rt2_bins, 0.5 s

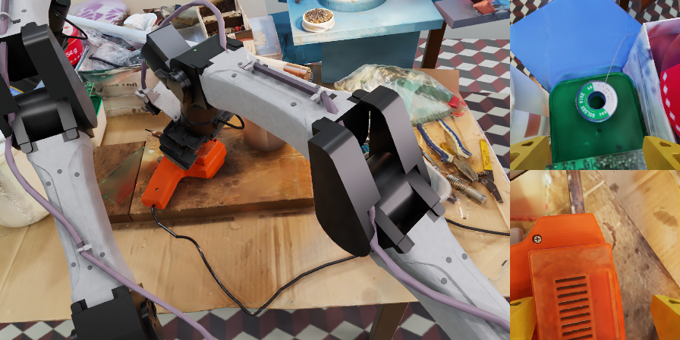R 362 269 89, 33 36 -87, 90 -39 18, 75. L 408 600 179, -8 66 -75, 99 11 -1, 61. Camera -83 -2 573, 61 24 -76, 22 -97 -12

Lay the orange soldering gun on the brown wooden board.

0 108 99 158 124 131 129 48 128 128 128 128 128 128 90
